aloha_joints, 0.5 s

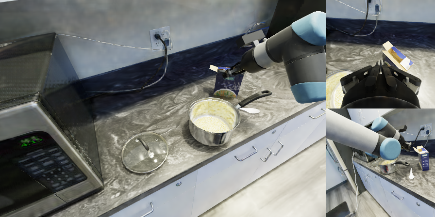R joints -194 -68 108 -173 -79 -12, 719 13 158, 70 4 -72, 5 -100 0, 1. Camera 341 467 492, 68 -30 -67, -47 -88 -8
[-3.380, -1.192, 1.891, -3.023, -1.372, -0.209, 0.02]

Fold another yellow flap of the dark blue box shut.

[-3.350, -1.142, 1.881, -3.079, -1.461, -0.117, 0.00]
